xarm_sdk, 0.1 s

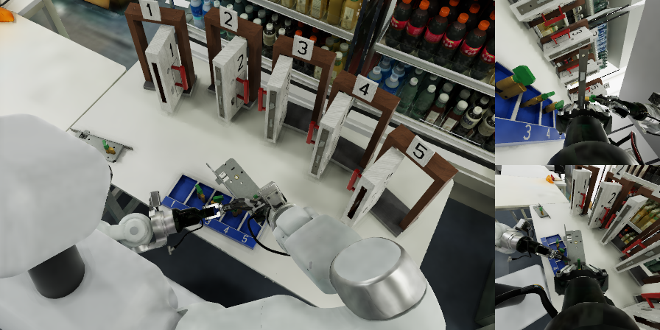R 423 -121 166, 39 53 -75, 89 -43 15, 9. L 406 -80 118, 71 -71 0, -28 -29 91, 20. Camera -13 -343 1179, 44 25 -86, 50 -87 0
right.set_servo_cartesian([422.8, -120.8, 165.9, 168.6, -39.8, 71.4])
right.set_gripper_position(84)
left.set_servo_cartesian([406.3, -79.6, 117.9, 90.0, -23.8, 45.2])
left.set_gripper_position(189)

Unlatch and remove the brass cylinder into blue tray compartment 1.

right.set_servo_cartesian([424.3, -120.9, 167.4, 164.5, -37.8, 81.8])
right.set_gripper_position(0)
left.set_servo_cartesian([406.3, -79.6, 117.9, 89.9, -23.9, 45.2])
left.set_gripper_position(0)
